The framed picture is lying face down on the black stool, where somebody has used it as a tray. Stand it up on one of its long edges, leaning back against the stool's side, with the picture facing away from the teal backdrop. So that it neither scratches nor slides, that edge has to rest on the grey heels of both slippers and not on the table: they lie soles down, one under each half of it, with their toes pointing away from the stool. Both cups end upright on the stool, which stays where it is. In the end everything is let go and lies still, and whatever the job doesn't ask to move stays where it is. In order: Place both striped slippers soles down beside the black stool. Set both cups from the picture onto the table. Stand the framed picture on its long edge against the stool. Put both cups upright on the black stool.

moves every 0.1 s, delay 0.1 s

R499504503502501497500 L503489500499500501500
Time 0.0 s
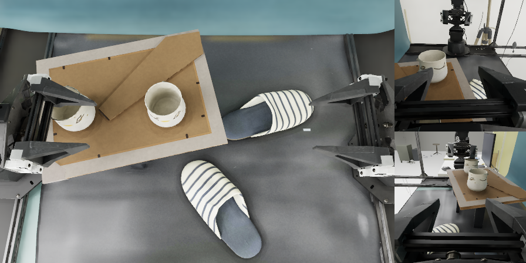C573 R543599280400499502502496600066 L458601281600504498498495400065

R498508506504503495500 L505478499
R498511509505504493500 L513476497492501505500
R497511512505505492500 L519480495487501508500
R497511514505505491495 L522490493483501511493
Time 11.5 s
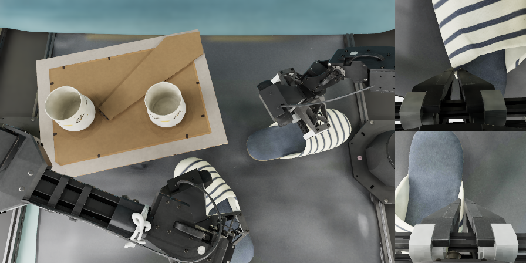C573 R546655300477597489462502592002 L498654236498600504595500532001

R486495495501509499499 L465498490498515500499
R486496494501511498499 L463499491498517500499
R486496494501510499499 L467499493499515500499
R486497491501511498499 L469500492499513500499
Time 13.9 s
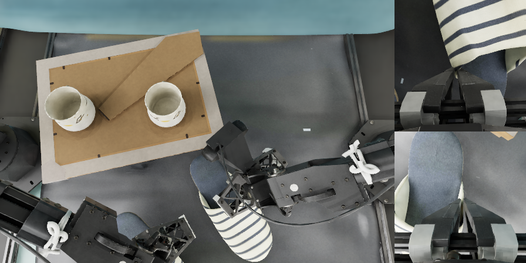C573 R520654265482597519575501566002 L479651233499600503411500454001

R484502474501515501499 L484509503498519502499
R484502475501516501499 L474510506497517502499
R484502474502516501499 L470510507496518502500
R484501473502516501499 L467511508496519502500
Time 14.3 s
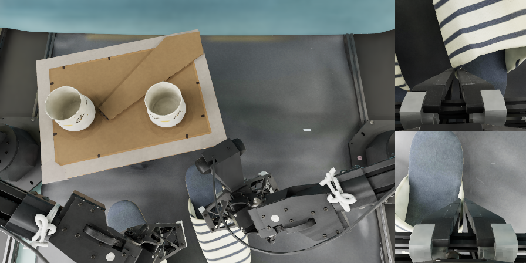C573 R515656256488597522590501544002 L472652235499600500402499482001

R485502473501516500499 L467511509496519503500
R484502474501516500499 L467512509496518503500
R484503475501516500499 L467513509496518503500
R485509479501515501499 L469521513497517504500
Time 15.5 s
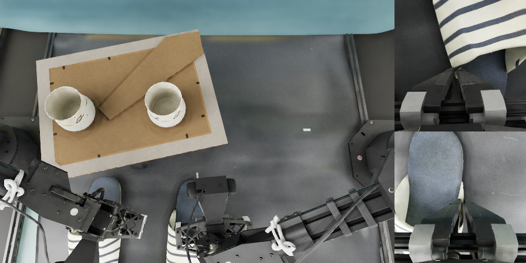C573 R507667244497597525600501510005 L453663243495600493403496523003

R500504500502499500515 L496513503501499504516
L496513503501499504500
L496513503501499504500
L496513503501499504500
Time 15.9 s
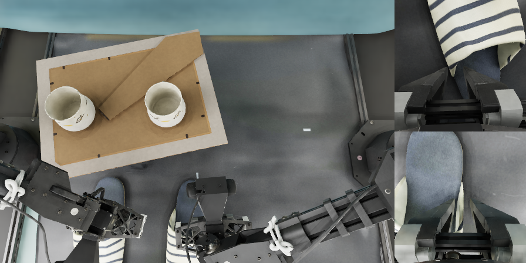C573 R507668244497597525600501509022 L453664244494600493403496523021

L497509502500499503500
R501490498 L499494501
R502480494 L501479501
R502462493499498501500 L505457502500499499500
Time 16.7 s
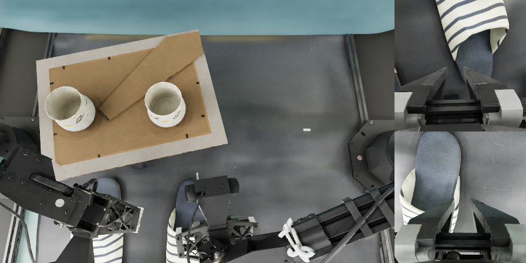C573 R508654243496596526598499519022 L453648247492599493401493514022

R491444541498483506500 L512439518499478496500
R492446543500483506500 L513441518499478496505
R493447541501483507500 L513443519499477497505
R493448540502483508505 L509447522500477497500
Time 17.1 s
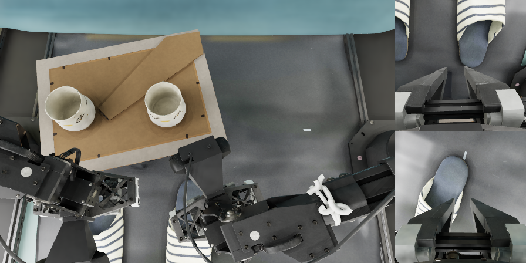C573 R505637256486596523591504541022 L457630253496600492401495487024

R494448541503483508505 L506449524500478497500
R491449541504483509500 L499454528501478498500
R489449540505483509500 L495457530501478498500
R486452537506485509500 L491465529501479499500
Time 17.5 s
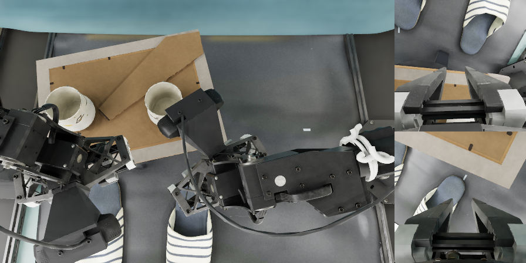C573 R502621270474594522577507563026 L457614263498600493410495457026

R486456535506487508500 L488471527500481499500
R488463530505489508500 L489477523500485499500
R487465532506490507500 L486480522500485500500
R486466534507490507500 L484482522501484500500
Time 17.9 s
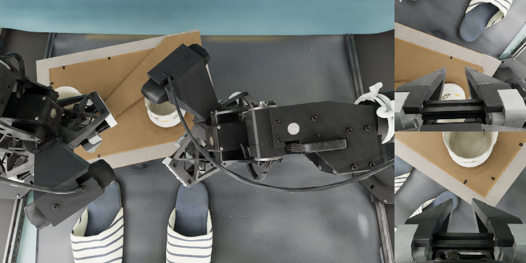C573 R498612280466591524567506574026 L453607271498600493419494441026

R487468534507491506500 L483485522501485500500
R486475534507493505500 L482489520501486501500
R485483531506494503500 L482493518501487501500
R485489527505495502500 L483496515501489502500
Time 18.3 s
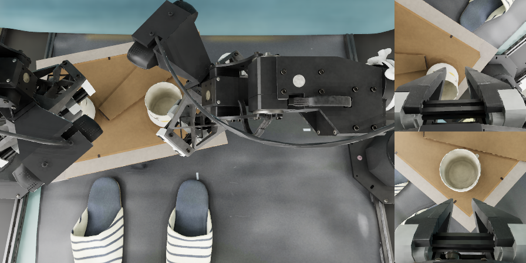C573 R494603291460587527558501582026 L446603279497600494432493427026

R486493524504496502500 L486496513500491501500
R489494518503497502500 L490498509500493501500
R491495514502498502500 L491499508500494501500
R492497511502499501500 L492499507500494501500
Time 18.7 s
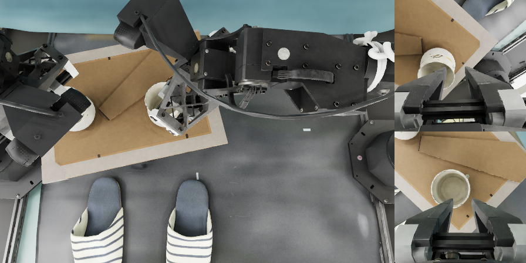C573 R491603298459586529554497584026 L441602283496600494439493421026

R492498510 L493499507500494501500
R493498509 L494499507500494501500
R494497510501499501500 L495499507500495501500
R494497511 L495499507500495501500
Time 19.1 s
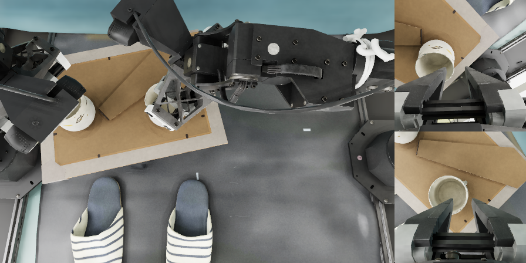C573 R489603300460586530554496584026 L439602285495600494444492417026

R494497510 L496499505500495500500
R495497507 L497499503501497500500
R496495505
R497496503
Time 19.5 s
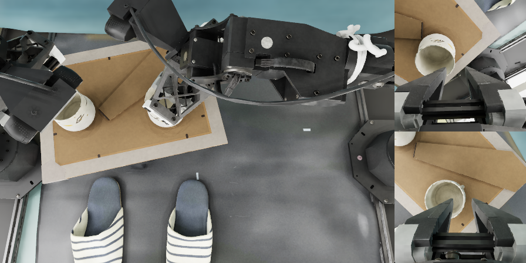C573 R489604301460586530553495584026 L438602287495600494447492415026

R497496503
R498497503
R498498502
R499498501
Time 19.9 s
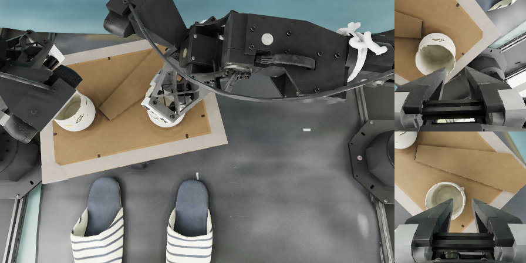C573 R488603302459586530553496585026 L438602287495600494448492415026

hold
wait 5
R500507501501500499500 L501507500
R500515501 L501514500501499500500
R499526502501501498500 L500524500
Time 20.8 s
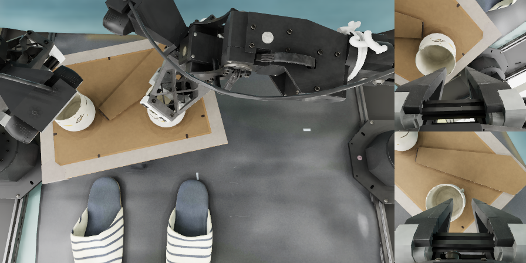C573 R487603302458585530553496585026 L438603287495600494448493415026

R499532502 L499529500
R500531501 L498526500
R501527502500501497500 L498521500
R501517501500501498474 L498512499500500499474
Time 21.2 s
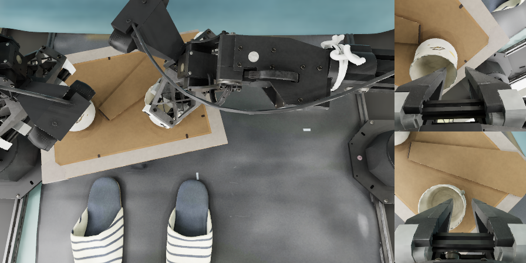C573 R487612303459586531553495585026 L438612287495600495449493414026

R502510501500501498474 L498506499500500499474
R502506501500500498486 L498503500500500500486
R502505500500500499494 L498502500
R502505500500501499494 L498502500
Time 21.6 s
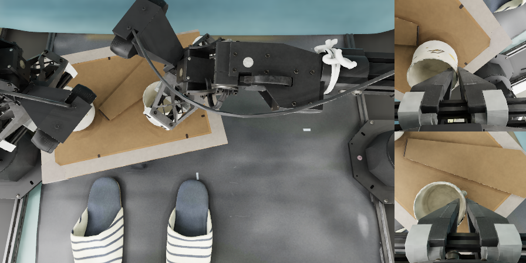C573 R487613303460586531553494585007 L438613287496600495449494414004

R502505501500501499494 L499502500
R502494500 L500493500
R502483500500500500494 L500486500
R501474500 L502479501
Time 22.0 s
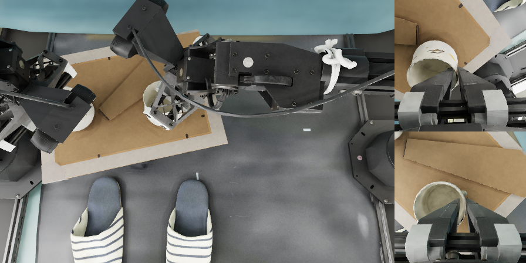C573 R487613303460586532554494584007 L437612287495600495449493414004

R498467500500500503494 L505476501
R497474500500500503494 L505482501
R498484499 L504489500
R498490500 L503494500
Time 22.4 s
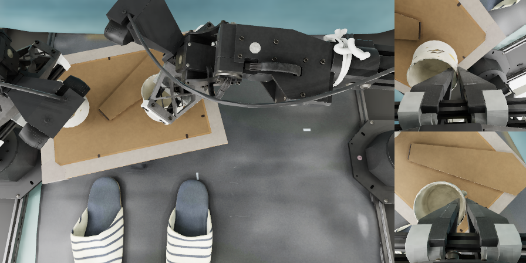C573 R487607303461586532554494584007 L437607287494600495449493415004

R498492500 L503496500
R498492499 L503497501
R498493500 L503496501
R499494500 L502497501
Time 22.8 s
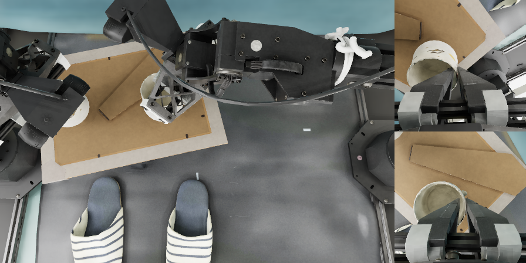C573 R487606303460586531554494584007 L438606287494600495449493415004

R499496500 L501498500
R499497500
hold
hold
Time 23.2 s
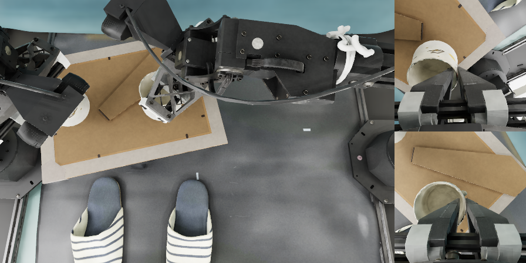C573 R487605303459586531554495584007 L438606287495600495449493415004

hold
R509499504500499501494 L496498489
R518498510500497501494 L492495477
R528496515500496501494 L489493465
R534493517500496501494 L486492461
R536494518500497501494 L485492460
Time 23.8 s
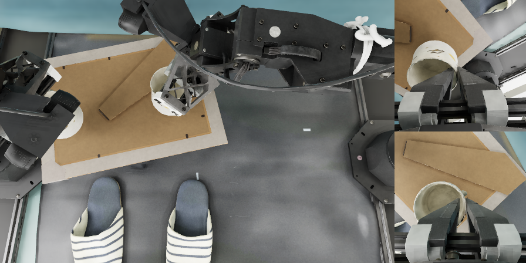C573 R492606307458586530550494586007 L436604279495600496450494414004

R525496511 L489495473
R524497512499497500494 L492497472
R527500513499495499494 L494497468
R532499518499495500494 L493497460
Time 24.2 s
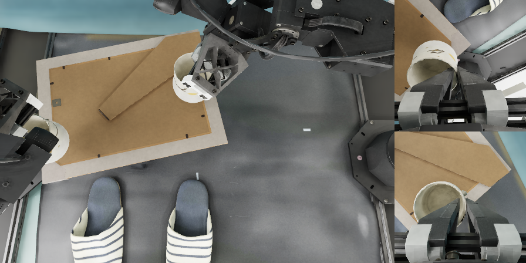C573 R501604312457586528546494588007 L432602268495600496450494414003

R524499515 L495498471
R524504513499498500494 L494503472
R526509512499495500494 L492507469499500499497
R530512514499494500494 L488511462
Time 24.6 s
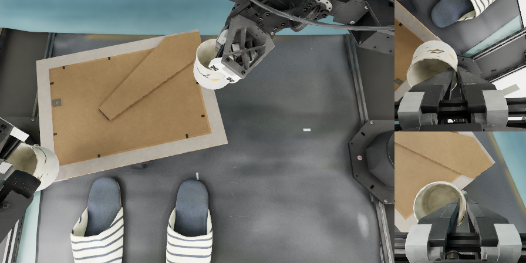C573 R510604318456586526542494591007 L430602257495600496450494414003

R523509513499497500494 L490510473
R520516510499497500494 L487516477
R519524507499495500494 L485523477
R521529508499494501494 L482528472
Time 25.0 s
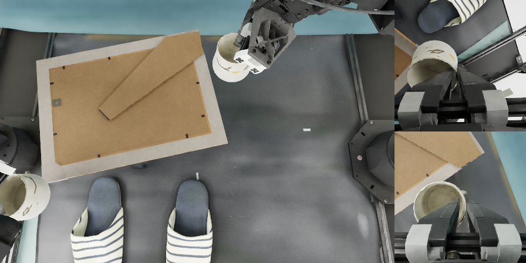C573 R518608323455586523536494593007 L426605247496600495449494414003

R516522507498496501494 L486521481
R512525504498498501494 L487525486
R509531501499497501494 L485531488
R510538501499496501494 L482537485
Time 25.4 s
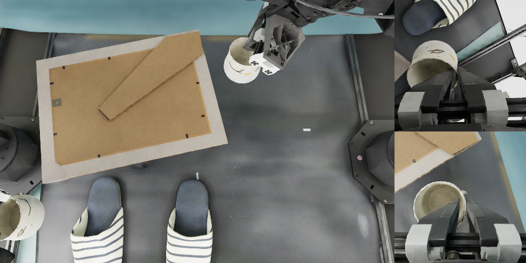C573 R523617326452586520530494595007 L420614239496600495450494414003

R507528501 L486528489
R506529500 L488530492
R504534498499499500494 L488535493
R505542498499498499494 L486541491
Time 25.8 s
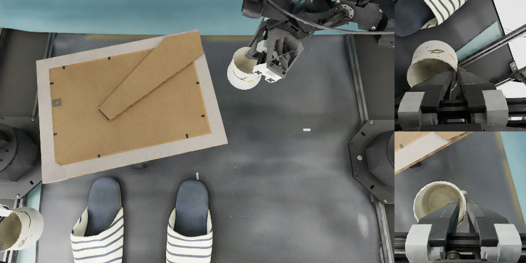C573 R525626327450584520527494596007 L416624234496600495449494414003

R504534499 L490530494
R503537499497499498494 L491531494
R500541498497498498494 L490536493
R500548498497498498495 L488542490
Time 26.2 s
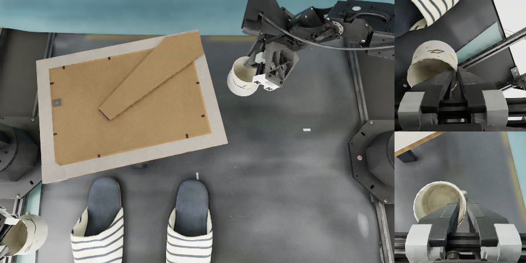C573 R525635327450584518524493597007 L413634231496600495450494414003

R500537497498499498495 L490531494
R502537497497500498495 L492532496
R502540496497499498495 L492537497
R503546497497499498495 L491543496
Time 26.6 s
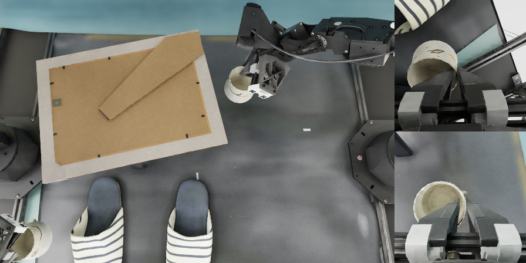C573 R524644327449584517521493597007 L410643228496600496449494414003

R504535497497501498495 L493530499
R506533496497502497495 L495528503502501501497
R507535495497501497495 L496531506
R507532495497501497495 L496528507
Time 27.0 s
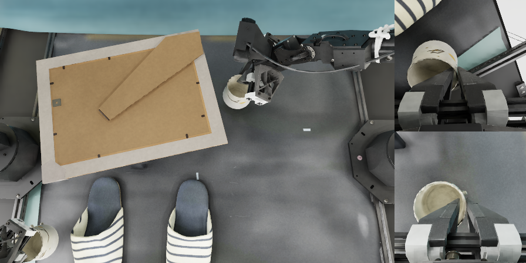C573 R524655327450585516520493598007 L408655226496600496450495414003

R508526494497501497495 L496520508
R507517495497502497516 L496511507502501501519
R507514495497501497517 L497507507502502501519
R506512495498501498513 L497504506502502500515
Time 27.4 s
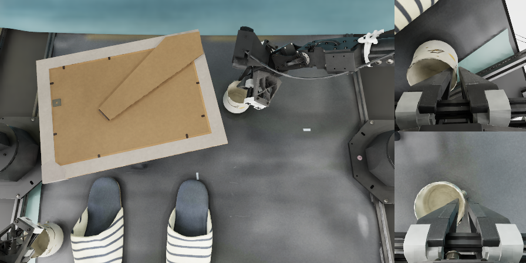C573 R525659327450585516521494598020 L408659227495600497449495414019

R506512495498501498500 L498504506
R506512495498501497500 L497504506
R506512494497500497500 L498504506
R505509495498500498500 L498503505
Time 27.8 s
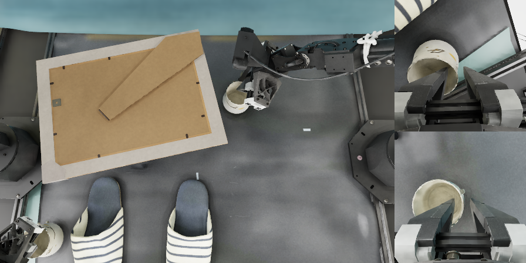C573 R526660327451586516521494598022 L408660228495600498449496414021

R504493496 L499492502
R503478498 L500483500
R500466500506497502500 L504469499501500498500
R496458504512494505500 L510459498502500496500
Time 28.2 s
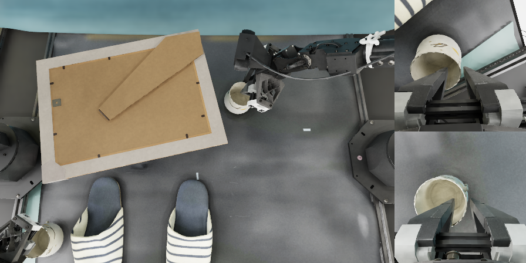C573 R528659325454587514521496598022 L407657229495600500448497415021

R492465503517490506500 L515463502507500494500
R490473500519488506500 L518472507512500493500
R491481497520486506500 L519482511515499492505
R491484497520486506500 L517490514517499493505
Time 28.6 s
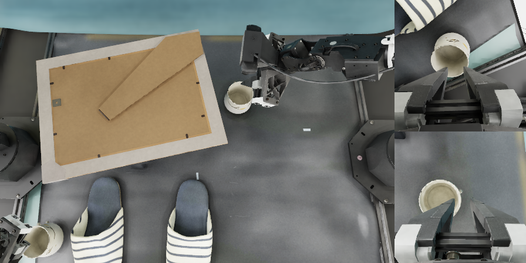C573 R526649326446581525509476597022 L412647231502599513448512415023

R492485499520486506505 L515495515518499494505
R491484499520486507505 L515496516518498494500
R491485498520486507500 L515495515517498494500
R490484498519486507500 L516494514517498493500
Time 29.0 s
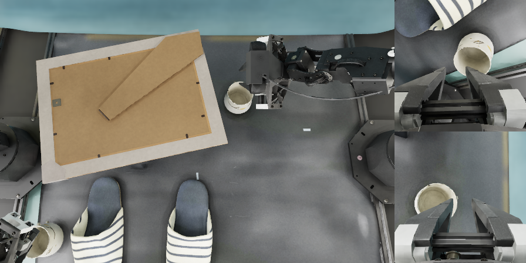C573 R524647326439572532497457590026 L416646237507594532450531419028

R490484497519485507500 L516493514517497492500
R490484497519485507500 L516492514517497492500
R490484497519485508500 L516490514517497492506
R490484496518485509500 L516489513517498491506
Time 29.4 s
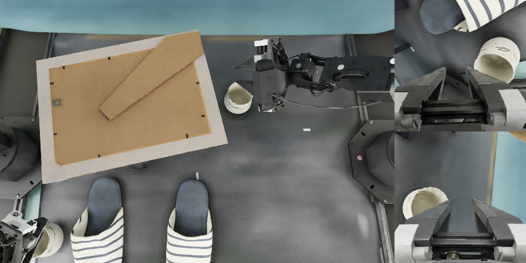C573 R521643325429561535485438577026 L421645242513585551455551427029

R491485497518485509506 L516488512517498491505
R491486498517485508506 L516487512517497490500
R492487499516485508505 L516485511517497490500
R493490499516485508500 L515485511516497489500
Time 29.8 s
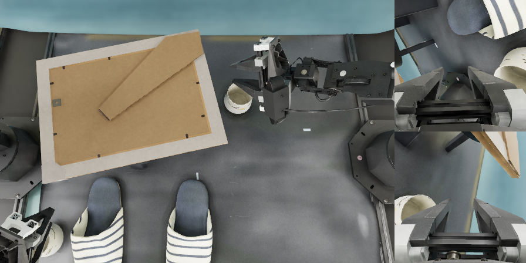C573 R518638323416544530478420556032 L426641247520569570463572440034

R493490499516485509500 L514484510516498489500
R493490498515485509500 L514484509516498489500
R492489498513484510500 L513483508516498488500
R492490498513484510500 L513482508516498488500
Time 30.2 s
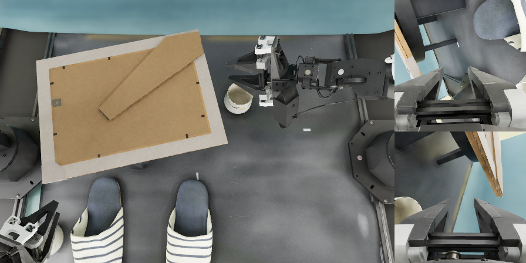C573 R515634322407530520478409535033 L430637251526551582473585455034

R492488499512483510505 L512482507516498488505
R491487499512483511506 L511482507516498488505
R491486500511483512505 L510482508516498488505
R491486500511483513500 L510482508516498488500
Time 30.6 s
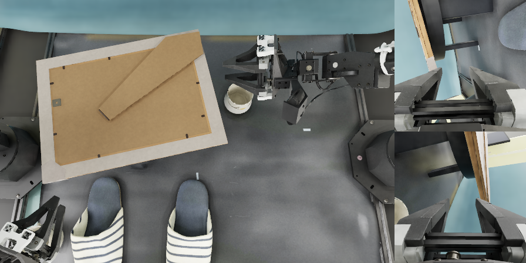C573 R513632320402519506482404520038 L433633253530533589482594471039

R492486499510482512500 L509482509517498488500
R492486500509482512500 L508483511517497489500
R494488500507486510500 L505486511514497491500
R495490501506489509500 L503489511512498494500
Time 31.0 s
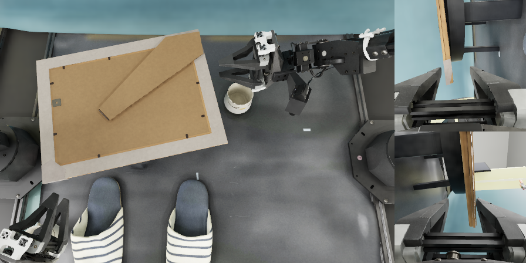C573 R511628319401506486493400506039 L436629255532513594493599489040

R496492500505491507500 L502491511511498495500
R497494502503494505500 L502493509507498496500
R498495503501497503500 L501494506504498496500
R499496503 L500495504502499497500
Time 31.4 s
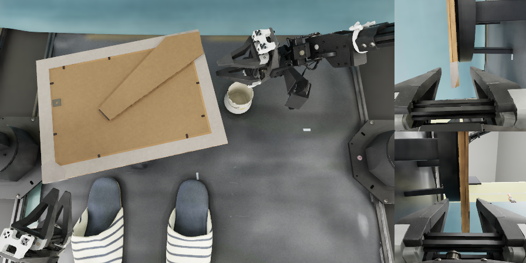C573 R510627319403501476499400500039 L436627257531502595497600499040

R500496504 L500495503502499497500
R500496504 L500496503
R499496503 L500496503
R499497503 L500497502
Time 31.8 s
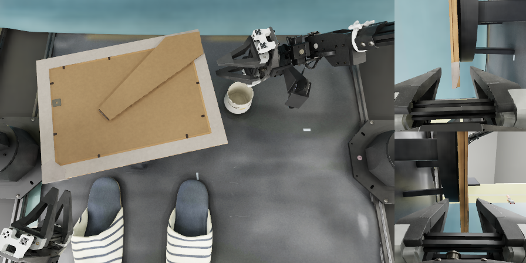C573 R510626319403500475500400499039 L436627257530500595499600500040

R499498502 L500498502
hold
hold
hold
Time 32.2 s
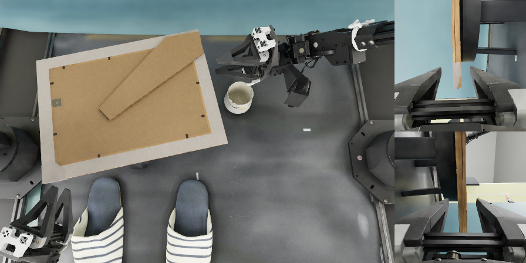C573 R510626319403500476500400500039 L436626258530500595499600501040

hold
R492500499501501500500 L501500508
R484501498 L503501516
R476502495 L506500525
R470502490 L507500529
R478501491 L505500520
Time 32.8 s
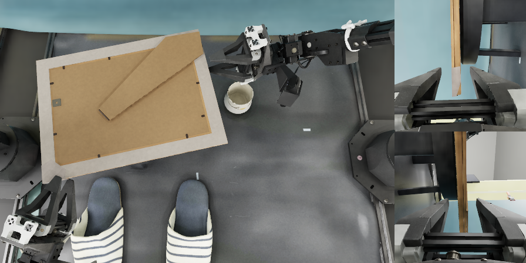C573 R504626320403500478500400500039 L438627265530499596499600502040

R483501493 L504500516
R485501495 L504499514
R488500496502500500461 L503499510498501500460
R493500494501500500461 L502499505498500500460
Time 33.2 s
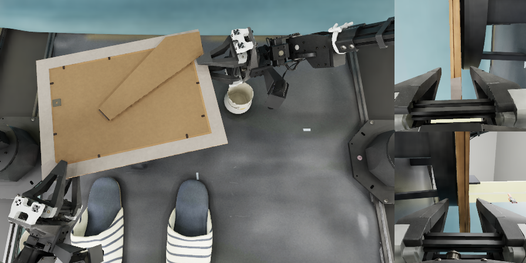C573 R499627319402500478500400500026 L439626270530499596499600501028

R497500495501499500475 L500501501498500500473
R498501495501499500488 L500500500499500500488
R498502495501499500488 L500500500499500500488
R498501495501499500488 L500500499499501500488
R500492494 L501493498
